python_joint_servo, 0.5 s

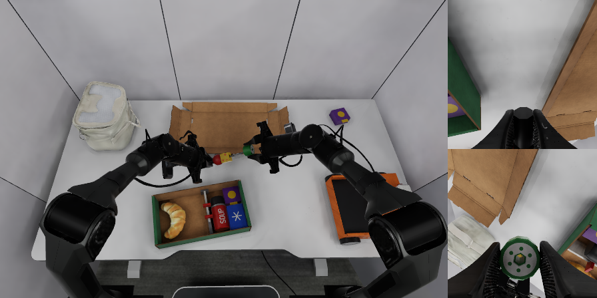R joints 19 105 -73 46 41 51, 393 -66 160, 30 60 -74, -80 -26 -54, 31. L joints -22 109 -73 -37 37 -90, 383 64 100, 23 -49 -84, 97 14 18, 15. Camera 10 19 856, 49 -1 -87, -1 -100 0
right.servo_j([0.337, 1.840, -1.282, 0.811, 0.708, 0.889])
right.gripper.move(0.031)
left.servo_j([-0.388, 1.910, -1.272, -0.654, 0.643, -1.572])
left.gripper.move(0.015)

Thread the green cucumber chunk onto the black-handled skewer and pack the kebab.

right.servo_j([0.274, 1.777, -1.263, 0.805, 0.827, 0.873])
right.gripper.move(0.027)
left.servo_j([-0.424, 1.898, -1.282, -0.665, 0.657, -1.573])
left.gripper.move(0.000)
